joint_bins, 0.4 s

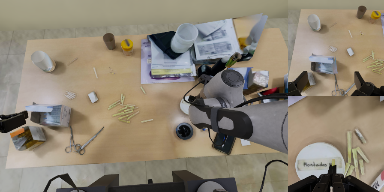R joints -5 8 6 -152 -1 159 28, 421 -294 37, -1 0 -100, -45 -89 0, 3. L joints 5 -65 7 -162 2 126 8, 347 364 388, 49 -1 -87, 0 -100 1, 88. Camera 235 -11 839, 31 -2 -95, -6 -100 0

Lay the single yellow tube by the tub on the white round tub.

128 128 128 128 128 129 128 48 128 128 128 128 128 128 128 255
